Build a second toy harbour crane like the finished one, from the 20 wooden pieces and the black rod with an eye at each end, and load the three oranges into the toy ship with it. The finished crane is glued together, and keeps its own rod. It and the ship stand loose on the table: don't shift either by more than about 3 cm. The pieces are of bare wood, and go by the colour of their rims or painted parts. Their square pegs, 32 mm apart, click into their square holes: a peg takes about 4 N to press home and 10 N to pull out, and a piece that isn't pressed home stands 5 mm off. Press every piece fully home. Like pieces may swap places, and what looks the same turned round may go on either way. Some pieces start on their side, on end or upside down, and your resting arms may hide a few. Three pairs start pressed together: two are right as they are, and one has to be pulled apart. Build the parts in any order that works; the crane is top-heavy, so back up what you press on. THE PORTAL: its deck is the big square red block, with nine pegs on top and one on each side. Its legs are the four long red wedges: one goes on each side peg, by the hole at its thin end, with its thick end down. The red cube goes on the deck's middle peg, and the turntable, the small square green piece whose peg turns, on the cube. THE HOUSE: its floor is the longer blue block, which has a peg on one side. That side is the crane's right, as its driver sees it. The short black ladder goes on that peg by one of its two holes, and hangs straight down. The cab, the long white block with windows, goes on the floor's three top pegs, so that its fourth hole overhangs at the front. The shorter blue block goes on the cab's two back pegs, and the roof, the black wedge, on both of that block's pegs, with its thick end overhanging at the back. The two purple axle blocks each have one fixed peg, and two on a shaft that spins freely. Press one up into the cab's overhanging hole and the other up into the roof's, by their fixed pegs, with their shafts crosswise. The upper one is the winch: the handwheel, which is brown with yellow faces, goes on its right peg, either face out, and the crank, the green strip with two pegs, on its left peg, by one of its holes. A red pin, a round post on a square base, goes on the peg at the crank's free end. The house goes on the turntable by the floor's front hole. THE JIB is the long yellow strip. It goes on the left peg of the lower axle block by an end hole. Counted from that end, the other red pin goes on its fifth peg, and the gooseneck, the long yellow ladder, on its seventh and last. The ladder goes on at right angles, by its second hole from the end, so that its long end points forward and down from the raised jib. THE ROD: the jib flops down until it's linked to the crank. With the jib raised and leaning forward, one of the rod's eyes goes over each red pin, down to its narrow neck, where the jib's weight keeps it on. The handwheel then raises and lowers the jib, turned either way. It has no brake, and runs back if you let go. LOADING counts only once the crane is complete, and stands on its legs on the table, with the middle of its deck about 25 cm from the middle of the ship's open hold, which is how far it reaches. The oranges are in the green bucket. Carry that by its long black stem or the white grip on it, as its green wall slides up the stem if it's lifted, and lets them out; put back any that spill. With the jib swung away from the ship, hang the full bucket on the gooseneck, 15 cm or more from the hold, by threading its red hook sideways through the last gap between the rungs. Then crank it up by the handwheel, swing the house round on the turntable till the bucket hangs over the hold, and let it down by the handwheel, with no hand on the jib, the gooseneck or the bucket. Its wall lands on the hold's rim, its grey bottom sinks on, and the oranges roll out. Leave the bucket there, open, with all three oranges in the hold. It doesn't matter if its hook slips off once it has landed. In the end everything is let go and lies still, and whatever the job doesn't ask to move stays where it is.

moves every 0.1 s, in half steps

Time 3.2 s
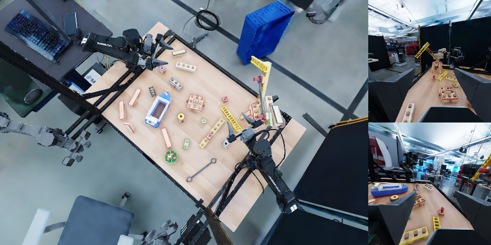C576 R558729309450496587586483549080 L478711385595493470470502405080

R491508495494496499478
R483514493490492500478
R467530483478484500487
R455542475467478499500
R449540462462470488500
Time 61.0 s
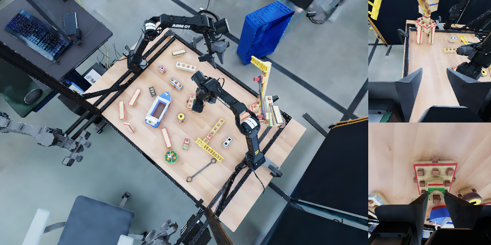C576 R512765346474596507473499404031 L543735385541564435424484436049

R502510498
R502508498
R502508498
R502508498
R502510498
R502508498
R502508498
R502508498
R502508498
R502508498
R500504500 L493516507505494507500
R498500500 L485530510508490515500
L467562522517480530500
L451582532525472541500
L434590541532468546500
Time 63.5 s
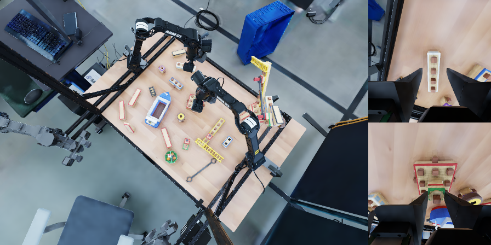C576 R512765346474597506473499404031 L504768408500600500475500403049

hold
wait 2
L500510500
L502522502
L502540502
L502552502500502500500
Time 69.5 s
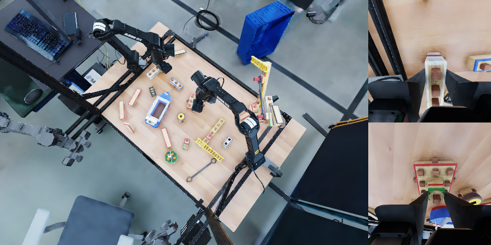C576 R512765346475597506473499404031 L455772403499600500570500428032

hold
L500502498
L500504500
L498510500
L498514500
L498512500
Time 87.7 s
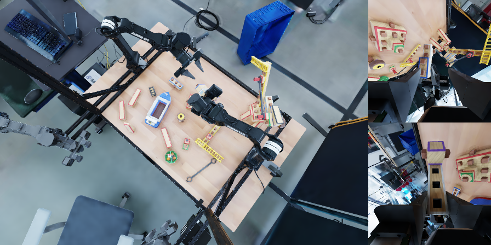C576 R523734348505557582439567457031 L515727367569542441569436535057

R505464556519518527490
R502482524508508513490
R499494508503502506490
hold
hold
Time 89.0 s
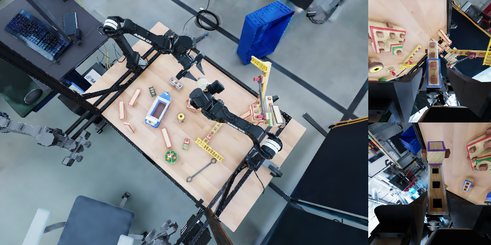C576 R523731353504553585431563465031 L518730363569543442569436534050

L532520473
L530516475
L521512482
L513506490
L504502497
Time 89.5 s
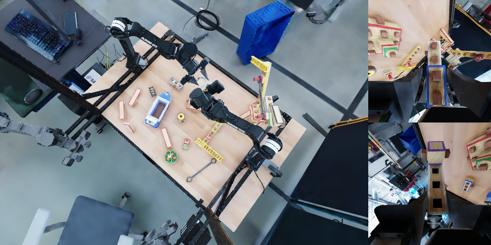C576 R523731353504552585431563465031 L523734359569544442569436534050

hold
hold
hold
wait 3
L500500500500498500460
L500500500500498500460
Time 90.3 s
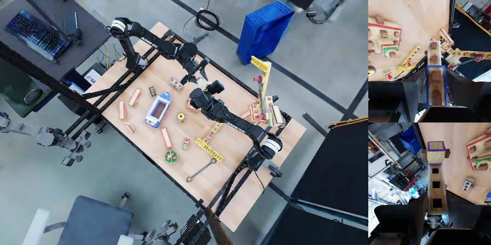C576 R523731353504553585431563464031 L523734359569544442569436534035

L500498498500500498463
L500502500500500500470
L502500500500500500470
L500500500500500500470
hold
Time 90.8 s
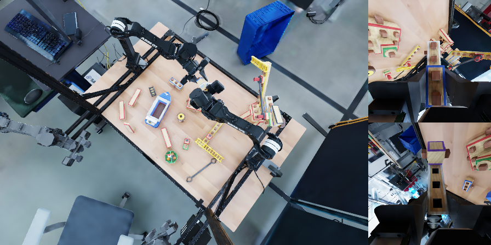C576 R523731353504553585431563464031 L523734359570543443568436535031

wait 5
R502500500500500500519
R500500500500500500519
R502500500500500498517
hold
hold
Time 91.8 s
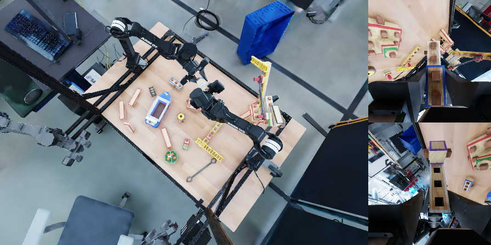C576 R523730353504552585431563465049 L523734359569544443569436534031

hold
hold
R499498494
R498496490
R497486472
R497476458
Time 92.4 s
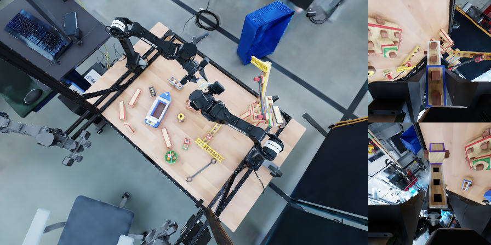C576 R523728350504552585432564464049 L523734359569544443569436534031

R497468446
R499466443
R499474456 L494502501508504497490
R499482470 L488502502515506493490
R502492488 L473510506534516484490
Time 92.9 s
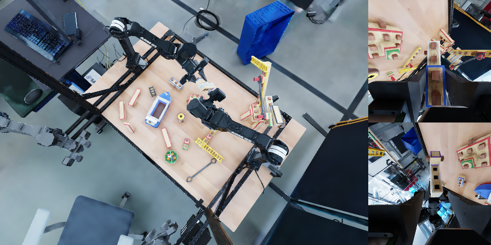C576 R522722339504552585432564464049 L521734359569546443568432527031

R501498496 L459516511551526478490
L448522515563534474490
L444522517567540473490
L440524518567542473490
L438524518567546473490
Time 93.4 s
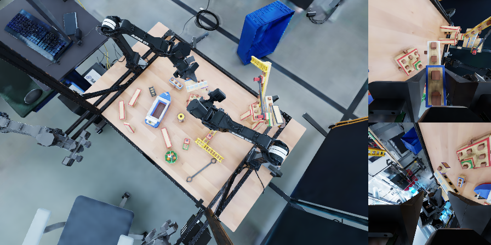C576 R522722339504552585432564464049 L508739363562560449549420466031

L436526520563548476490
L437526522563550478490
L437526522561552478490
L435526525559554478490
L435526525558558481490
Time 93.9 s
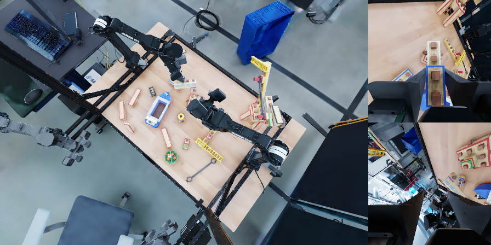C576 R522722339504552585432564464049 L491746369553573457506447416031

L433526525556560483490
L433526527554562483490
L433526527552564483490
L435526527546562486490
L437524526545562489490
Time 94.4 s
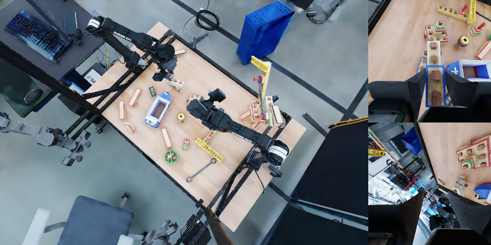C576 R523722339504552585432564464049 L475751375542584465452488413031

L453518520533546493490
L468512513521532495490
L485506507508514497490
L496502503
hold
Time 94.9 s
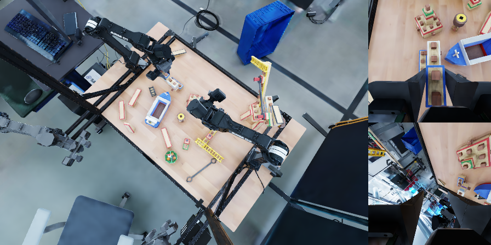C576 R523722339504552585432564464049 L469753378538587468436500424031

hold
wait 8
L506502499
L512502500
L528500499
L539502502
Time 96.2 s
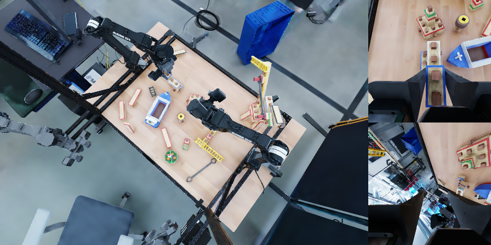C576 R523722339504552585432564464049 L473754378538587468436500423031

L547502501
L549502500
L542506499
L535512500
L520520499
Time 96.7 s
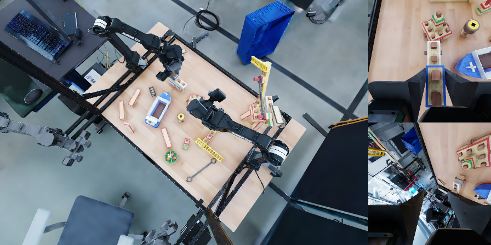C576 R523722339504552585432564464049 L483756378538587468436500423031

L510526500
L502526500
L498522502
L497516505
L497514505
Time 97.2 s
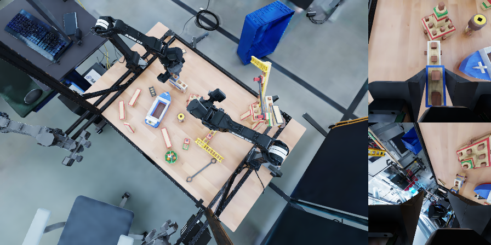C576 R523722339504552585432564464049 L483761378538587468436500423031

L498512502
L498510500
L500508500
L500506500
hold
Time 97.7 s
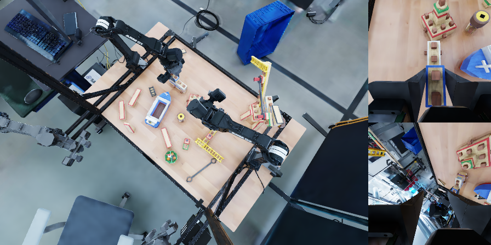C576 R523722339504552585432564464049 L483763378538587468436500423031

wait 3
L500502500
L498502500
L496506503
L494508503
L494512503
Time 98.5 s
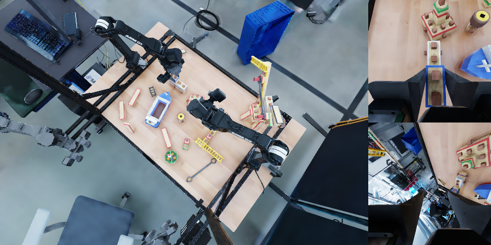C576 R523722339504552585432564464049 L483764379539586468436500423031

L494516503
L494518503
L494518501
L494516501
L492514503
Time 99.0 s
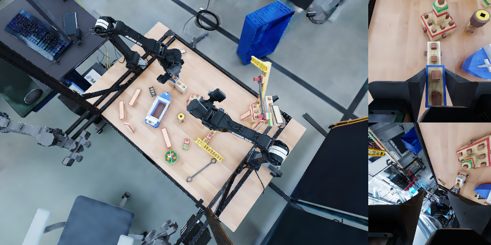C576 R523722339504552585432564464049 L483765378541585466435501424031

L494512503
L494510503
L494508503
L494508503
L494508501
L496508503
L496508503
L494508503
R515492508500504500500 L496506501500500502519
R531482517500508500500 L498504500500500502519
R566464532502516498500 L500500500502500502517
